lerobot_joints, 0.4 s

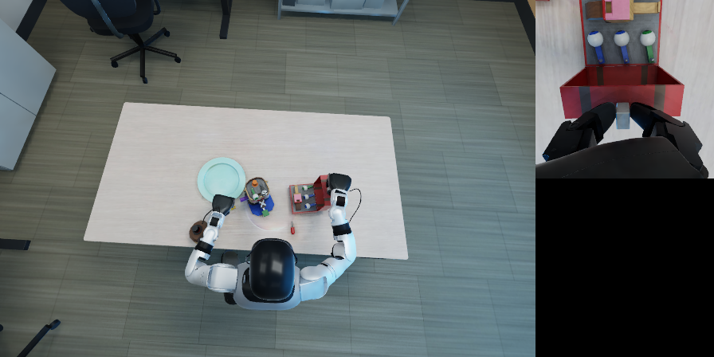R joints -46 -56 19 7 -42 25 35, 371 -238 169, 2 2 -100, 99 15 2, 14, tips -9 71 129, -7 90 126, -47 41 57. L joints -10 40 -13 -10 57 7 -12, 269 198 56, 2 0 -100, 92 -39 2, 14, tips 2 74 121, 1 95 127, 45 46 56. Camera 65 16 1132, 32 1 -95, 8 -100 1
{"right_j1.pos": -45.9, "right_j2.pos": -56.3, "right_j3.pos": 18.9, "right_j4.pos": 6.9, "right_j5.pos": -41.6, "right_j6.pos": 24.8, "right_j7.pos": 34.8, "right_grip.pos": 15, "right_thumb_x.pos": -8.6, "right_thumb_y.pos": 70.8, "right_thumb_z.pos": 128.7, "right_index_x.pos": -7.4, "right_index_y.pos": 89.7, "right_index_z.pos": 126.2, "right_middle_x.pos": -47.3, "right_middle_y.pos": 40.7, "right_middle_z.pos": 57.2, "left_j1.pos": -10.3, "left_j2.pos": 40.3, "left_j3.pos": -12.8, "left_j4.pos": -9.7, "left_j5.pos": 57.5, "left_j6.pos": 6.5, "left_j7.pos": -12.2, "left_grip.pos": 15, "left_thumb_x.pos": 1.6, "left_thumb_y.pos": 73.8, "left_thumb_z.pos": 120.7, "left_index_x.pos": 1.1, "left_index_y.pos": 94.8, "left_index_z.pos": 126.8, "left_middle_x.pos": 45.0, "left_middle_y.pos": 46.1, "left_middle_z.pos": 56.3}

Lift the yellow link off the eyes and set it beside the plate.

{"right_j1.pos": -44.8, "right_j2.pos": -57.6, "right_j3.pos": 16.5, "right_j4.pos": 12.8, "right_j5.pos": -37.8, "right_j6.pos": 18.7, "right_j7.pos": 31.7, "right_grip.pos": 0, "right_thumb_x.pos": -8.6, "right_thumb_y.pos": 70.9, "right_thumb_z.pos": 128.6, "right_index_x.pos": -7.4, "right_index_y.pos": 89.7, "right_index_z.pos": 126.2, "right_middle_x.pos": -47.3, "right_middle_y.pos": 40.7, "right_middle_z.pos": 57.2, "left_j1.pos": -9.9, "left_j2.pos": 38.5, "left_j3.pos": -14.9, "left_j4.pos": -2.5, "left_j5.pos": 58.9, "left_j6.pos": 4.8, "left_j7.pos": -5.4, "left_grip.pos": 0, "left_thumb_x.pos": 1.6, "left_thumb_y.pos": 73.8, "left_thumb_z.pos": 120.7, "left_index_x.pos": 1.2, "left_index_y.pos": 95.0, "left_index_z.pos": 126.8, "left_middle_x.pos": 45.0, "left_middle_y.pos": 46.1, "left_middle_z.pos": 56.2}
